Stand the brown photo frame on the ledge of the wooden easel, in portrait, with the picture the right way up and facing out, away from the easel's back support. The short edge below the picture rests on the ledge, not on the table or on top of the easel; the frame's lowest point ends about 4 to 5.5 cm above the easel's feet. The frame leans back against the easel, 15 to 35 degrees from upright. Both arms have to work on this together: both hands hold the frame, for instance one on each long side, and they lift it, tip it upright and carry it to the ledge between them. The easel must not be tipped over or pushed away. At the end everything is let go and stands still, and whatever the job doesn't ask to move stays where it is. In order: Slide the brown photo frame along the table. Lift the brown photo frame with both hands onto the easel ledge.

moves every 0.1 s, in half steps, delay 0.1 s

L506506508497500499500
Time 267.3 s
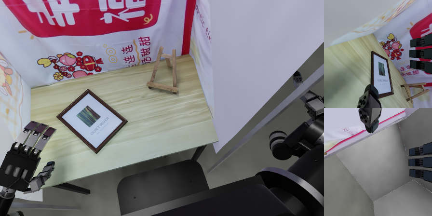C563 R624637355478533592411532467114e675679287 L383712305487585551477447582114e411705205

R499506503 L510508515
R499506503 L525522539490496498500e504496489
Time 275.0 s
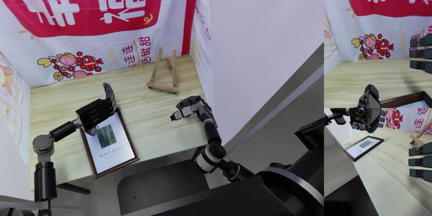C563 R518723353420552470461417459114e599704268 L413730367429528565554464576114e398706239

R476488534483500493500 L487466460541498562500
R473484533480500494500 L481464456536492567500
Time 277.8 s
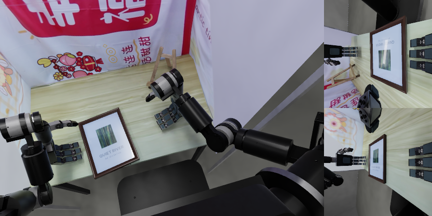C563 R489728364406514469471420553114e550671307 L402729330581533549507577437114e396698263

hold
hold
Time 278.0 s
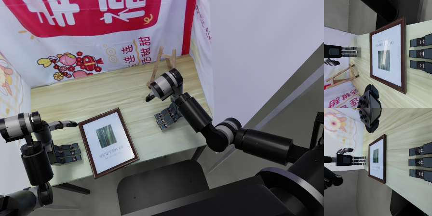C563 R489728365406514469471420553114e550671307 L402729330581533549507577437114e396699263

R497504499 L504506498
R495508498 L508510498499500503500
R492516497 L513522500498500505500
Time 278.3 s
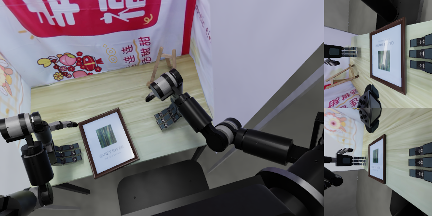C563 R489728365406515470471420553114e550671307 L403730330581533549507577436114e397699263

R490522498 L514530502498500505500
R493524499 L512532501
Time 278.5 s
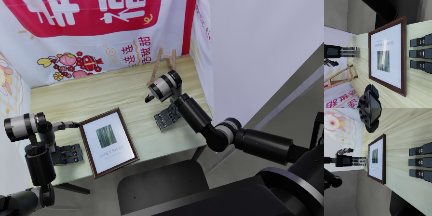C563 R488730364406515470471420553114e550671307 L404733330580535549506576436114e398699262

R495524498 L507532501
R496522497 L512524506
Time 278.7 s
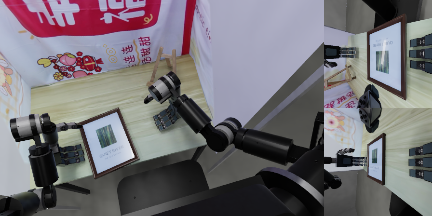C563 R487732364406514470471420552114e550671307 L405736331580535549505576436114e400700261

R495520498 L519514507
R495512498 L528504511e533498509
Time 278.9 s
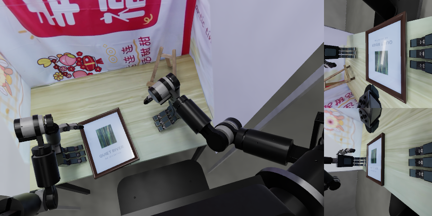C563 R486735364406514470471420553114e550672307 L406738331579536549505576435114e402700260

R495504498 L534500515e537496513
R496500497 L542500518
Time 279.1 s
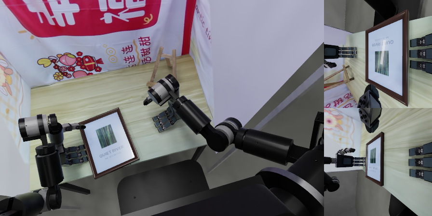C563 R486736364406515470471420553114e550672307 L409738332579536549505576435114e405700261

R496500497 L545500521
L548500521
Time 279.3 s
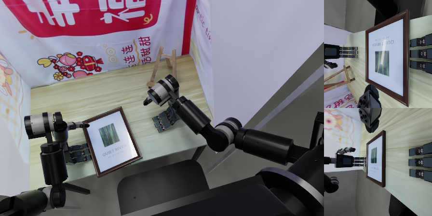C563 R486736364406515470471420553114e550672307 L414739334579537549505576435114e408699263

R497500499 L551500522
R496500497 L553498523
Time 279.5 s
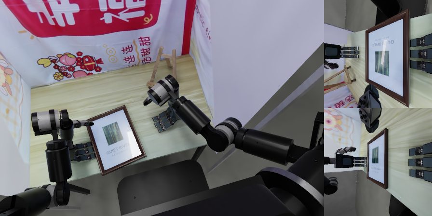C563 R486736364406515470471420553114e550672307 L419739336579537549505576435114e412698265

R495498498 L556498524
R495500498 L553500523
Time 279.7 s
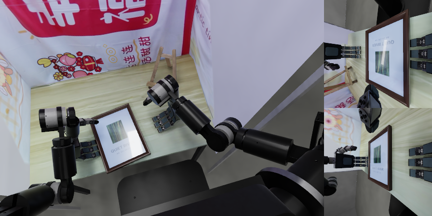C563 R486736363406515470470420553114e550671307 L424739339579536549505576435114e416697267

L549500523
R497500499 L543498521
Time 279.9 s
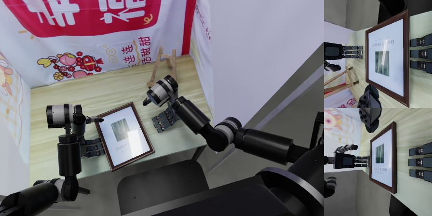C563 R485736363406515470470420553114e550671307 L429739341579537549505576435114e420695268

L540498519
R497500499 L534500515
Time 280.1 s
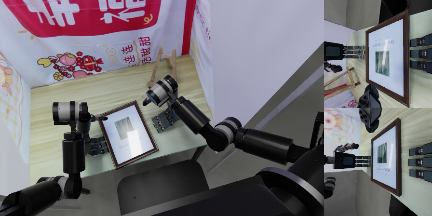C563 R485736363406515470470420553114e550671307 L433739343579536549505576435114e422694270

L530500512
R494500496 L522500509
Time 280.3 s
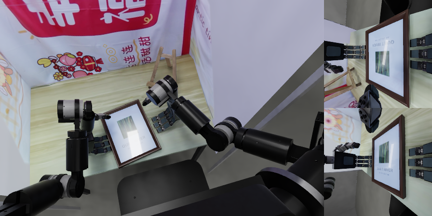C563 R485736363406515470470420553114e550671307 L436739345579536549505576435114e425692271

R490500494 L517498507
R488498494 L514500507
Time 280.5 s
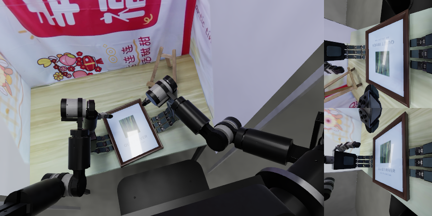C563 R484736363406515470470420553114e550670307 L438739345579537549505576435114e426692272

R486498493 L516500506
R489498496 L512496506
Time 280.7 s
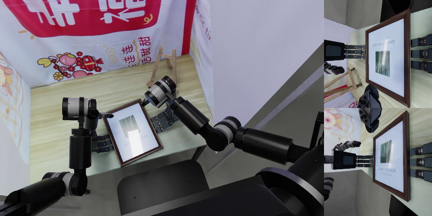C563 R483736363406516470470420552114e549670307 L439739346579537549505576435114e427691272

R493494499 L506494504
R498476505502500504500 L507476510
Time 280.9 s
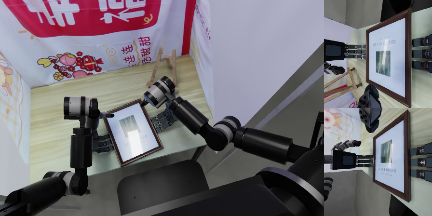C563 R483736362406516470469420552114e549670307 L439739346579537549505576435114e427690273

R501460511504502505500 L506458517505502502500
R503452521507504505500 L507448530509504505500
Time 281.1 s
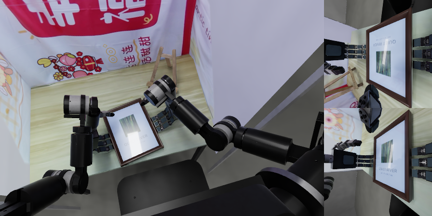C563 R483732364406515470471419551114e549669307 L440734348579537549504576436114e427689274

R506450526511504508500 L510446535512504506500
R507456530513504509500 L510446540512504507500
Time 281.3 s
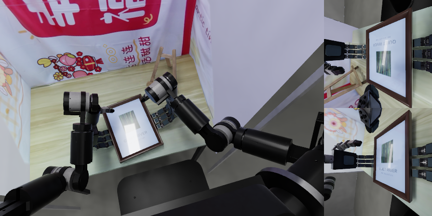C563 R484726367405514472474416548114e549670306 L440729352578537550502579439114e428687277

R507460530513504509500 L511450537512504507500
R506472522508504507500 L509464529510504506500
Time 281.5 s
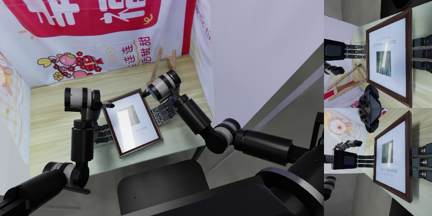C563 R485722370404512474477413545114e549671305 L441724355578537550498582442114e429685279

R504482513504502505500 L507478519506502504500
R501492506 L504490509
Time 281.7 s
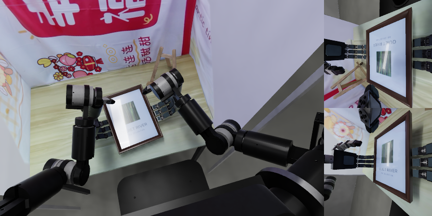C563 R485720372404511475479412543114e549672304 L442721357578537551497583444114e429684280

L504496503
hold
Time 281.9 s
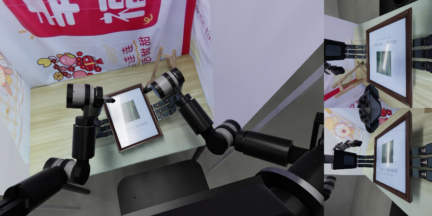C563 R485720372404511475479412543114e550672305 L442721358578537551496583444114e430683280

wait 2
R500494504504502503500 L504492505503502501500
R502488508504502505500 L505486511506502504500
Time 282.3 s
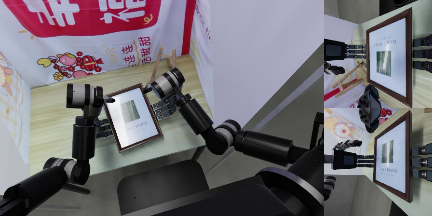C563 R486719372404511475480412542114e550672304 L442721358578537551496583445114e430683280

R507478519510502506500 L511472523510504506500
R510472526513504509500 L515462532513504509500
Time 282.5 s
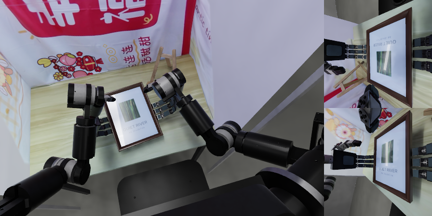C563 R486718374403509476482410540114e550673303 L443718360577538551493585448114e430682281

R518464538520506515500 L520448546520506515500
R523458544525506519500e532542489 L528440553524508517500
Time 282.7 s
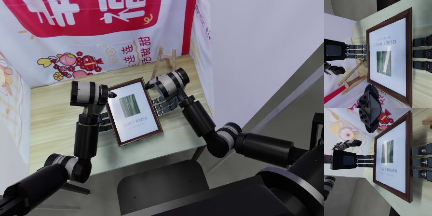C563 R488713378402506479487407533114e552676302 L444713365576538553488588454114e432680283

R532460549530508521500e543554484 L538434557530508521500
R538462551534508524500 L543434557536508525500
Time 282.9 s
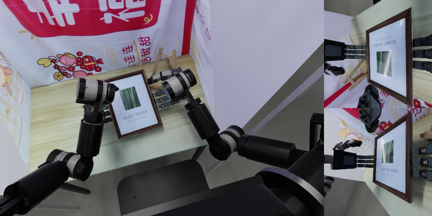C563 R491709383402501482495403523114e556681300 L448706371574538555480591464114e434678283

R541468545537508522500 L548442550538510524500e511486504
R543474539539508521500 L552450544537510522500e505492502
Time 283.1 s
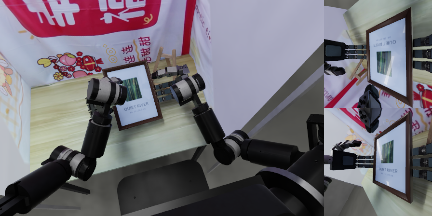C563 R496705388401495485503400509114e561687296 L452700377573537558471593478114e436676284

R546480531537510518500 L553460537535512519500
R547484524536514514500 L552468530536514516500
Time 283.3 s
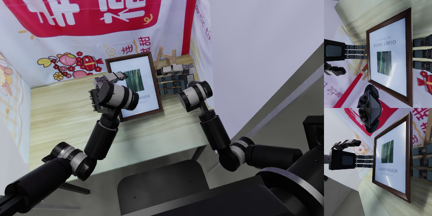C563 R501703392401490488511401495114e567692292 L458695381573534560463593492114e437676283

R544486514533516509500 L548480526534516510500
R543488506531516505500 L544488523531518505500
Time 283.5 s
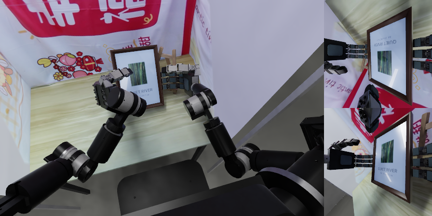C563 R506701394401488492514403482114e573696286 L463692384575529560459591506114e436678282

R537488502529520500500 L536494525528522502500e463522496
R533490500525524497500e538520473 L533496527524524500500e454520502
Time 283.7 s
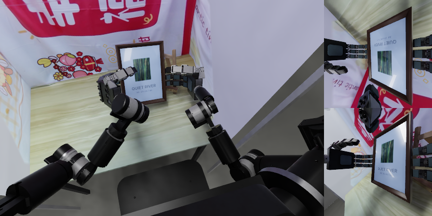C563 R510700395401488499512405471114e577698282 L467691387579524557460589519114e433680281

R527488496522524494500e531514485 L527496529519526498500
R525488497520526491500 L524496533517528494500
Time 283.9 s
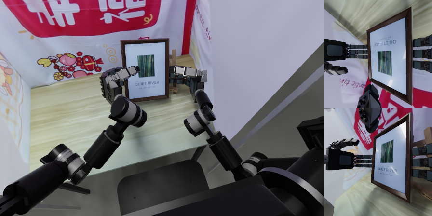C563 R513698394401488508508408462114e580699279 L470690390584519551462588529114e428682281

R520488499515528490500 L521498539514530493500
R515488499513530490500 L519498544514530491500
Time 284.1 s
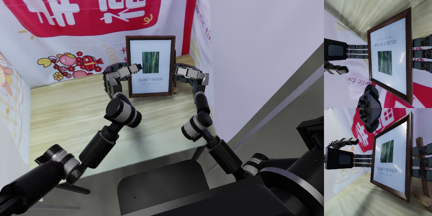C563 R516698394402491518501410456114e579699278 L472691394590515542468587538114e423683281

R509486505511532490500e477492522 L515498550511532490500
R507486510509532491500e473490535 L514500553509532491500
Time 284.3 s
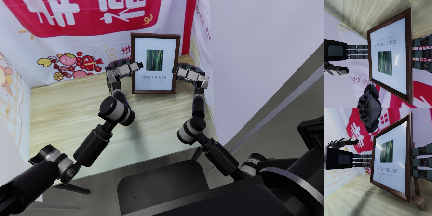C563 R517697395405494529492412454114e577698279 L473691399594510532476586544114e417683283

R505484515507526492500 L512498554507528492500
R501488517505522493500 L512498549506524495500
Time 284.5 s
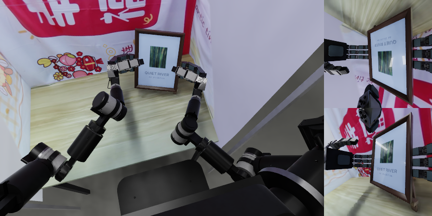C563 R518696396408496539484413453114e574697283 L475692405597507522483586548114e414681285

R500492518505516496500 L510498540505516496500
R499498516503510496500 L507500530501510497500
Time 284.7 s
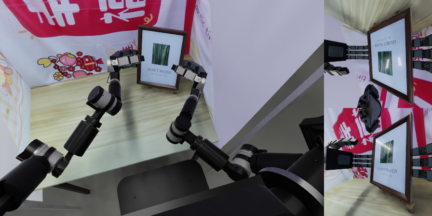C563 R518695398410497544479414452114e571695285 L475692409599505516487585551114e412679288

R502498513e499500527 L506500517501506497500
R500498509e507504523 L503500512
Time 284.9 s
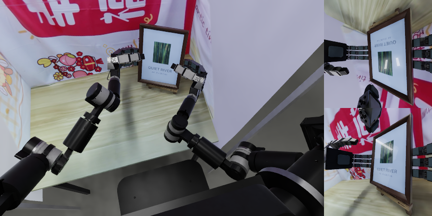C563 R518695399411497546478415453114e570695287 L476692411599505514489585551114e412678289

R500500504 L503500505
hold
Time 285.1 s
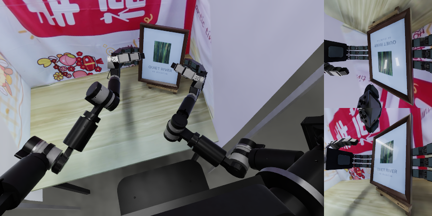C563 R518695400411497546478415453114e571695289 L476692412599504514489585551114e413677289

hold
hold
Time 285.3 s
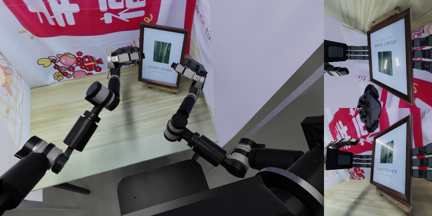C563 R518695400411497546478415453114e571695289 L476692412599504514489585551114e413677289

R497502504 L502502504
R499504507500502500500 L502506508500502500500
R498508510501504497500 L502512514502504499500
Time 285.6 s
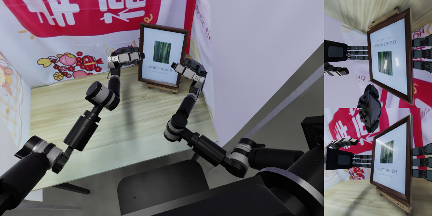C563 R518696400412498547477415453114e570695290 L476693413599504513489585551114e413677290

R497512512503506496500 L502514519503506496500
R495516509 L502516513
